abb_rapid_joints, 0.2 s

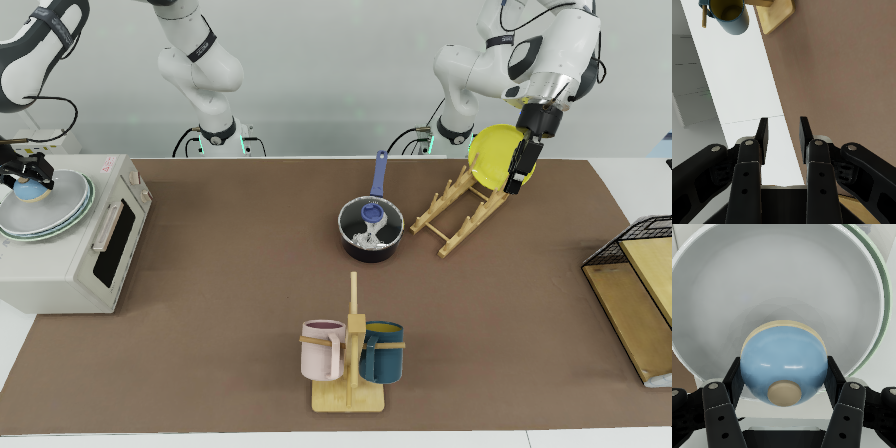R joints -16 7 -10 -93 -5 90 -28, 488 -666 273, -22 -3 -98, 6 -100 2, 64. L joints -39 -35 28 -148 -1 163 112, 540 337 312, 67 -31 -67, -61 28 -74, 30. Camera 1043 -39 889, -58 2 -81, 2 100 1
T_ROB_R: MoveAbsJ [-15.8,7.3,-10.3,-93.0,-5.2,89.8,-28.0], vmax, fine, tool0;
T_ROB_R: g_MoveTo 64.3;
T_ROB_L: MoveAbsJ [-38.8,-34.9,27.7,-147.9,-1.4,163.4,111.7], vmax, fine, tool0;
T_ROB_L: g_MoveTo 30.3;

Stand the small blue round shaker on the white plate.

T_ROB_R: MoveAbsJ [-15.6,8.6,-10.1,-90.2,-4.1,88.6,-29.4], vmax, fine, tool0;
T_ROB_R: g_MoveTo 24.4;
T_ROB_L: g_MoveTo 30.0;
